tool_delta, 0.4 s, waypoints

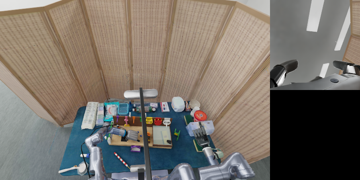R 453 856 448, -5 -84 54, 19 52 83, 67, tips -16 86 133, -23 145 135, -28 81 85, -45 82 78, -63 85 73. L -46 1185 482, -5 100 -5, 99 4 -12, 89, tips 0 72 140, 10 153 148, 16 84 79, 34 90 74, 51 88 66. Camera 1252, -2 73 69, 100 2 0

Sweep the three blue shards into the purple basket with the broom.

R500500500500500500506t500500500i500500500 L539465491503526504476t499506496i502492501
